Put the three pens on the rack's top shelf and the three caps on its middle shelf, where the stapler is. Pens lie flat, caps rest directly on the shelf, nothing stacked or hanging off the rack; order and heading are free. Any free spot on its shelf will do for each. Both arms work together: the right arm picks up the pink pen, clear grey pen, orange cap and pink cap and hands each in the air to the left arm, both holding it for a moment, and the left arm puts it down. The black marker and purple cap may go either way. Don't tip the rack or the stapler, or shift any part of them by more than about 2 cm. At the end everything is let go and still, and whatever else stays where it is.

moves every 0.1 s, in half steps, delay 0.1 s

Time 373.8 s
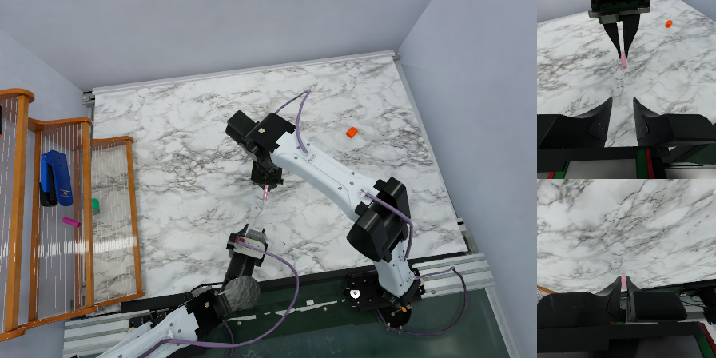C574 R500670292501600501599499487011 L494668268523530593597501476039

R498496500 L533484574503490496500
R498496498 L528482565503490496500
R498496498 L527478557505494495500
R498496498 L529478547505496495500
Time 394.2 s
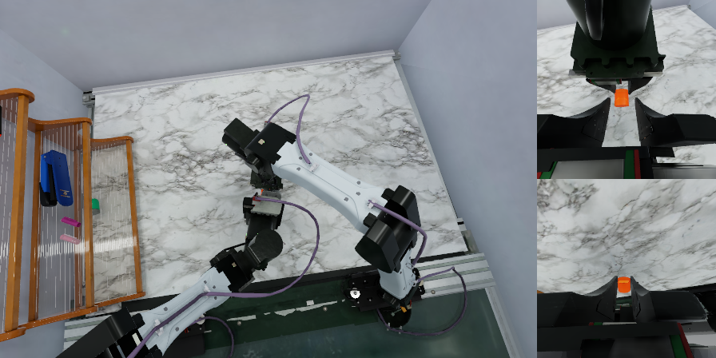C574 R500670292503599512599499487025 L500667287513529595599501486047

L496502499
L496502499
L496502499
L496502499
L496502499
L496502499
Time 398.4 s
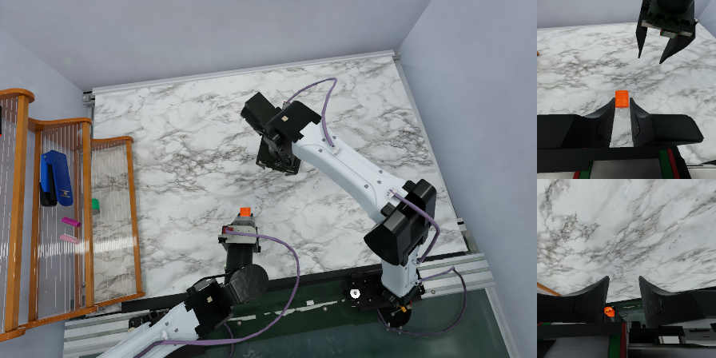C574 R507663304498598518597506476059 L483658271498526597600498502026

R544480505 L424502482497472506490
R553480508 L420502483497470506490
R569478513 L402498482497466504490
R552476514503500505500 L419498487499472504490
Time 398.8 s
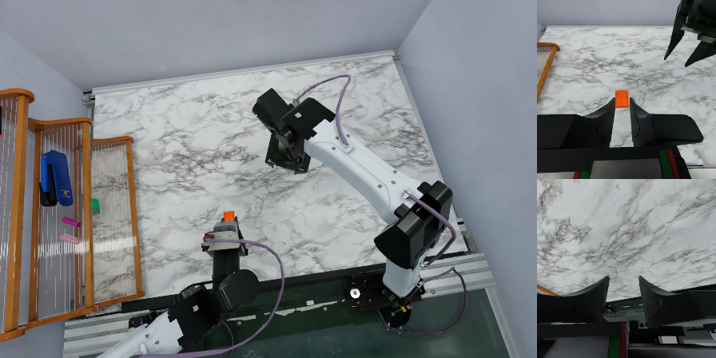C574 R515662305501599516597504476059 L473655269487525596599497514026

R537476512505498507500 L415500485499472504490
R523482506505496507500 L414502480497470506490
R526488500503498507500 L400500478497466506490
R518486499503498507500 L420500483497472506490
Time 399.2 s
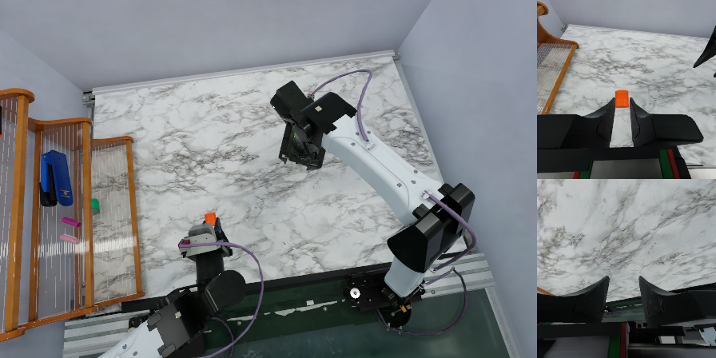C574 R521661306501599517597504476059 L462652267476524594596495526026

R512484504503500509500 L420498483499472508490
R501484504503500509500 L416496483499472508490
R498488502503498509500 L402490480499466508490
R496488501503500507500 L422494484499474506490
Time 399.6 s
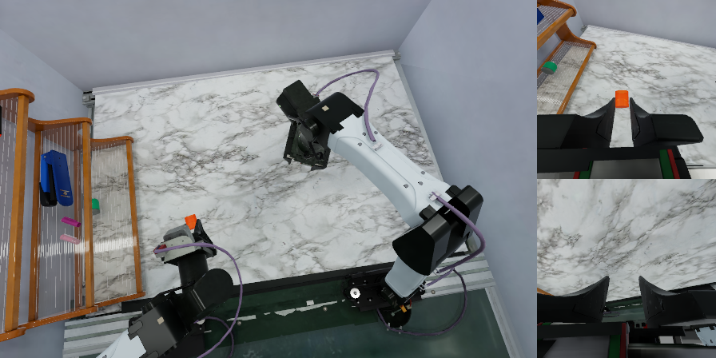C574 R523660306500599517597504476059 L451649266464522591592493538026

R496488501503500507500 L422496482497472508490
R498490502503500507500 L420496481497472508490
R500492502 L404490479497468508490
L399484476497464504490
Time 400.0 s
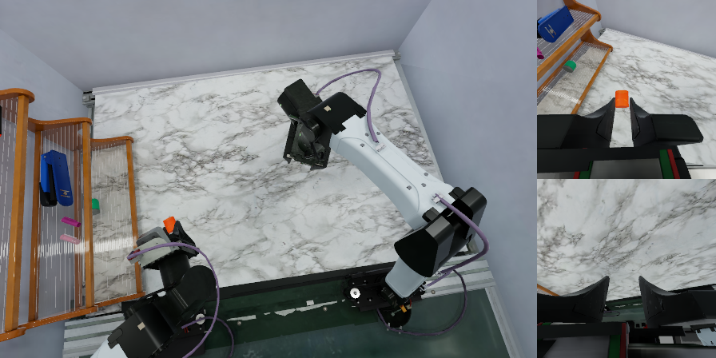C574 R522659306497598518597507476059 L439647264452521585586492550026

L399486474495464503490
L403492475493466507490
R498504498 L406488477493468505490
R500504498 L410486480491472505490
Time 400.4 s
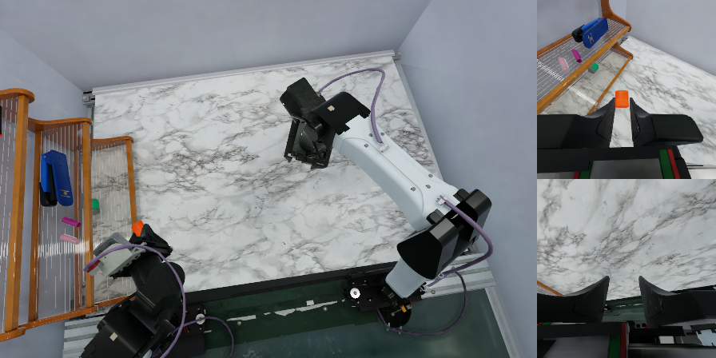C574 R522658307497598519597508476059 L423643260435519574573488567025

R500504498 L422490484489478502490
L428490485491480503490
L434488483493480503490
L438488484495482503490
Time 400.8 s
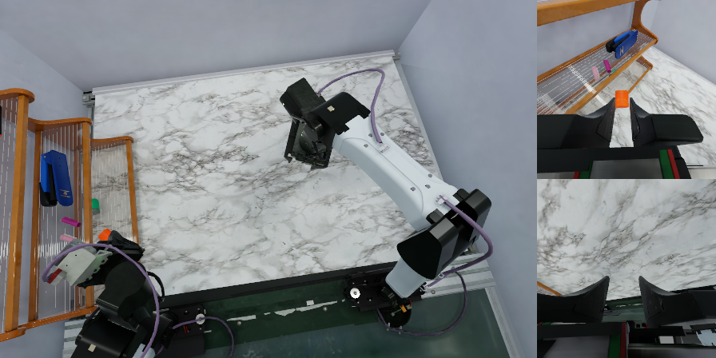C574 R523659307497598519597508476059 L408640255423519561559488580025

L437494478494476501490
L437504474494474501490
L452510480492480501490
L462518482490482500490
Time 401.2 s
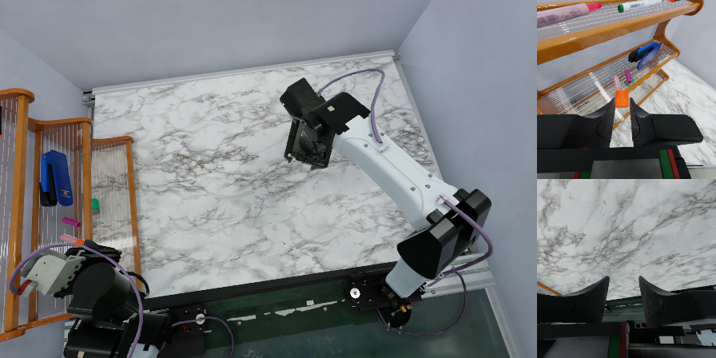C574 R523659307497598519597508476059 L397639249413519546544489589025

L470524485486486498490
L472530485486486498490
L476532488484488498490
L483530493486492498490
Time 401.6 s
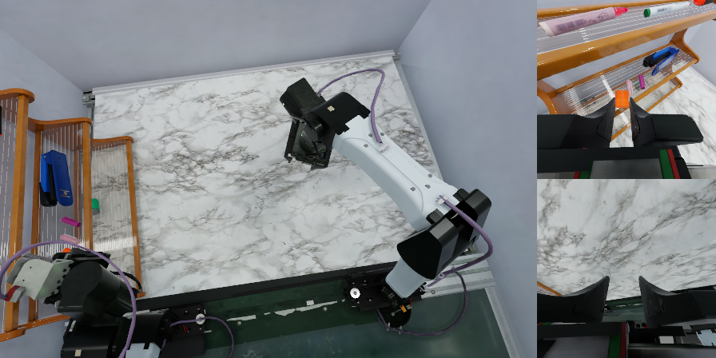C574 R523659307497598519597508476059 L392641245409520536535492593025

L488528498486496496490
L490526500486496496490
L492528501486498496490
L494530501486498496490
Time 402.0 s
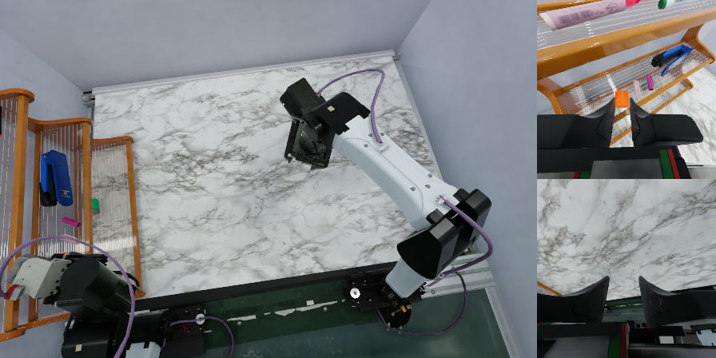C574 R523659307497598519597508476059 L390643243407521531531496595025

L494530499486498496490
L494526501488498496490
L495522503490500496490
L499520504492502497490
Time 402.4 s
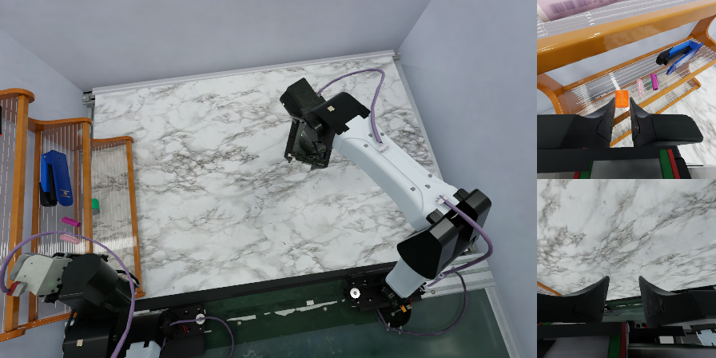C574 R523659307497598519597508476059 L389645242407523528528499596025

L501516506494502497490
L501512508494502497490
L501510508494502497490
L501510506
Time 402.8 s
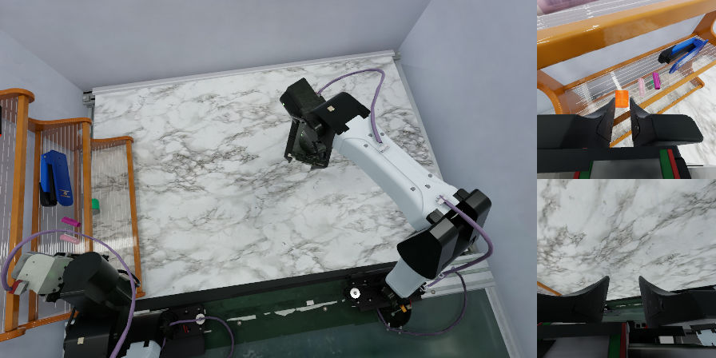C574 R523659307497598519597508476059 L389646242407524528529501596025

L501506504
hold
hold
hold
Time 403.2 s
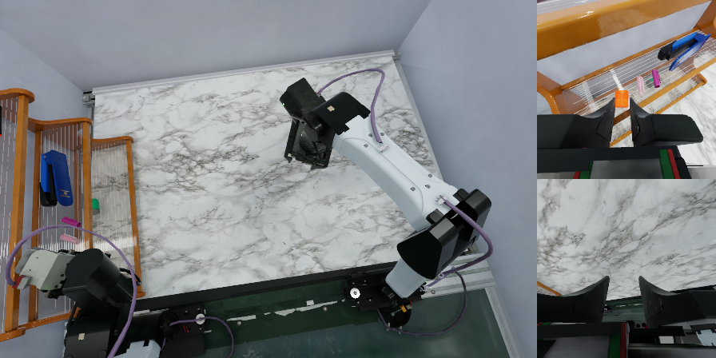C574 R523659307497598519597508476059 L389647243407525528530502596025

L500498500502500500523
L500498500500500500523
L500498500500500500521
hold
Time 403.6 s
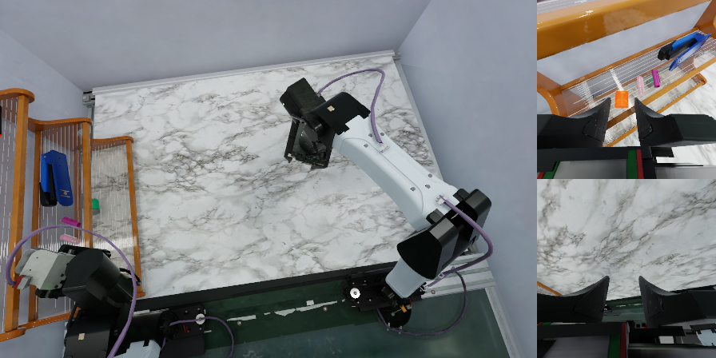C574 R523659307497598519597508476059 L389647243407525528530502596047

hold
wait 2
L511486496
L524472492
L530470491
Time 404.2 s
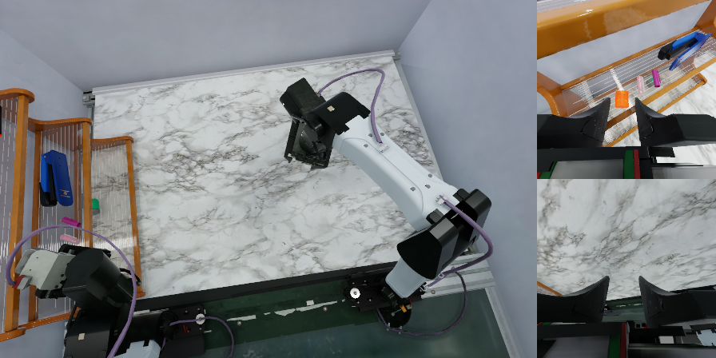C574 R523659307497598519597508476059 L390647243408526529530502595047

L530468489502496500500
L527474480500494502500
L530474476495494503500
L539472494497508504500
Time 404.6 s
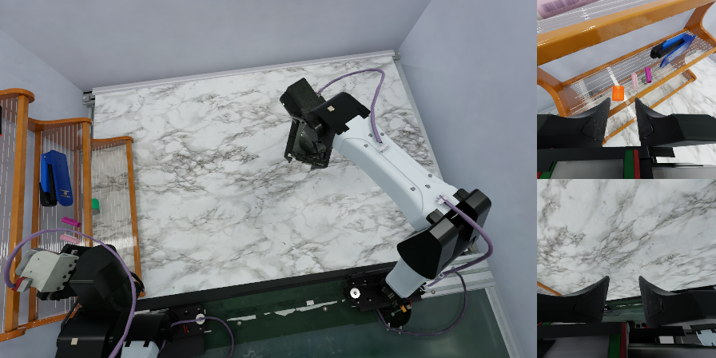C574 R523659307497598519597508476059 L396643244409527532533500594047

L539474508499516506500
L529482509499516506500
L524484512499516506500
L522482514501516506500
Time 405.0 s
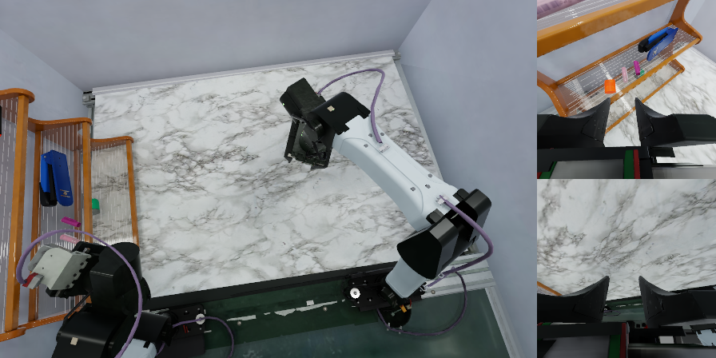C574 R523659307497598519597508476059 L402641247413528541542500591047

L522482516501518506500
L520482517501518506500
L518486517499516506500
L520492517499514506500
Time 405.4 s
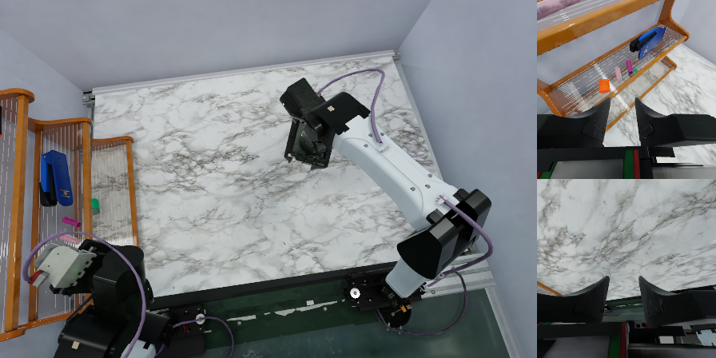C574 R523659307497598519597508476059 L404639249416526548549499587047

L520496517497516506500
L522500518497516504500
L520500515497516504500
L517504511495512503500
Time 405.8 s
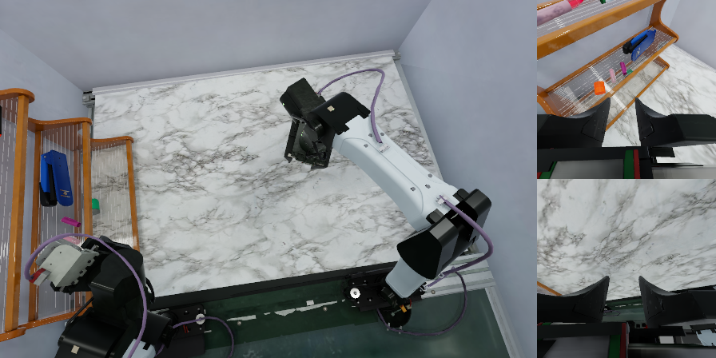C574 R523659307497598519597508476059 L407638251419525553554498584047

L511506508495508503500
L508506503495506503500
L506508503495506503500
L506508503495504503500
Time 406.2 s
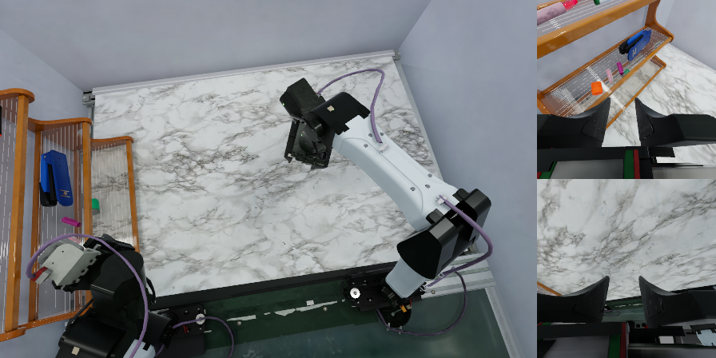C574 R523659307497598519597508476059 L407638252420525554556499583047

L506508503495504503500
L506506501
L504504501
hold
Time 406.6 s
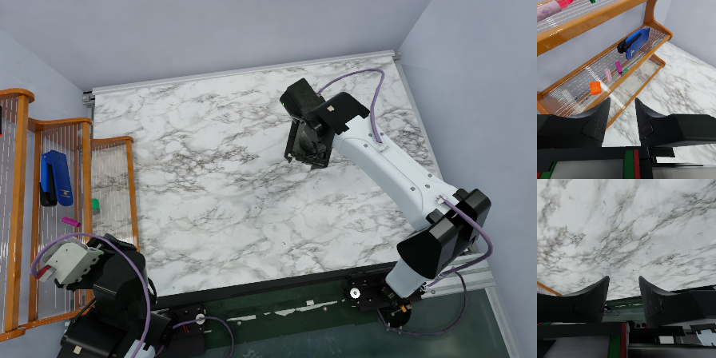C574 R523659307497598519597508476059 L408638252421525556558500582047

hold
hold
hold
hold
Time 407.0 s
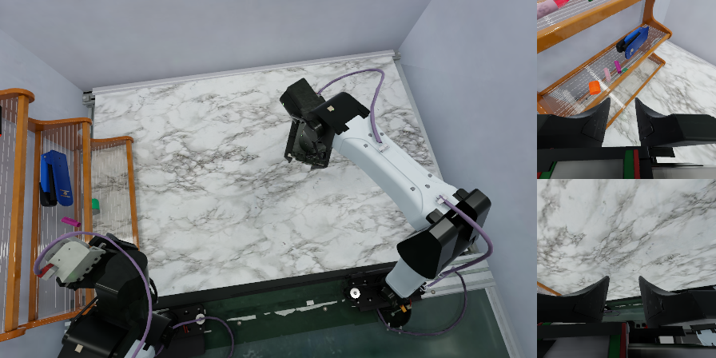C574 R523659307497598519597508476059 L408639252421525556558501582047

hold
hold
hold
hold
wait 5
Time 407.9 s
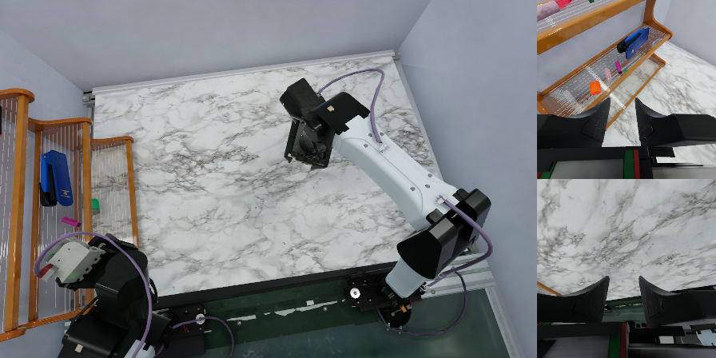C574 R523659307497598519597508476059 L408639252420525555557501582047

hold
hold
hold
hold
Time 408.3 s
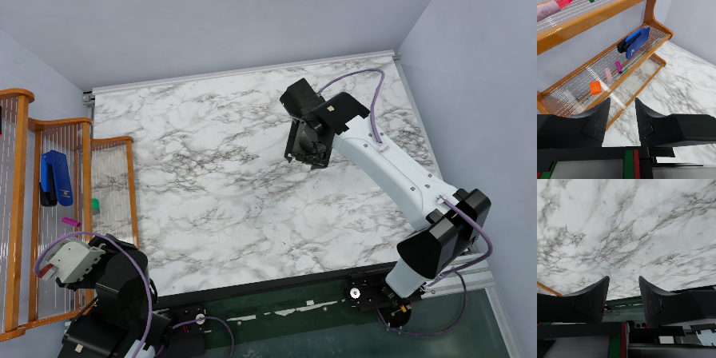C574 R523659307497598519597508476059 L408639252420525555557501582047

hold
hold
hold
hold
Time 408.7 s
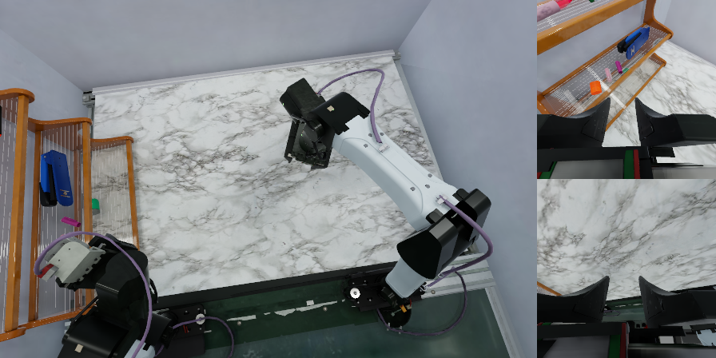C574 R523659307497598519597508476059 L408639252420525555557501582047

done
